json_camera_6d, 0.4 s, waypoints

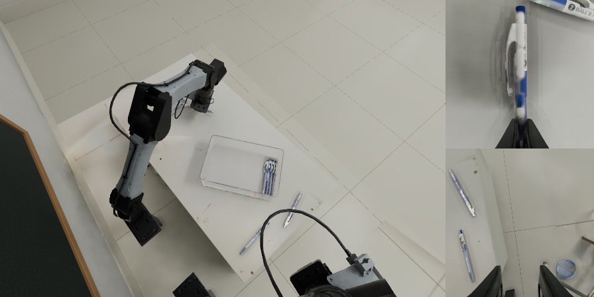R 204 270 460, 40 19 89, 50 77 -39, 28. L -97 -172 948, -21 25 94, 29 -91 31, 7. Camera 809, 0 -44 -90
{"right": {"position": [0.204, 0.270, 0.460], "rotation": [0.766, -0.606, -0.215, 0.501, 0.772, -0.393], "gripper": 0.028}, "left": {"position": [-0.097, -0.172, 0.948], "rotation": [-0.934, -0.337, -0.120, 0.288, -0.907, 0.307], "gripper": 0.007}}

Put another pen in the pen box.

{"right": {"position": [0.204, 0.270, 0.460], "rotation": [0.766, -0.606, -0.214, 0.500, 0.772, -0.392], "gripper": 0.028}, "left": {"position": [-0.061, -0.186, 0.820], "rotation": [-0.857, -0.511, 0.065, 0.515, -0.848, 0.123], "gripper": 0.001}}
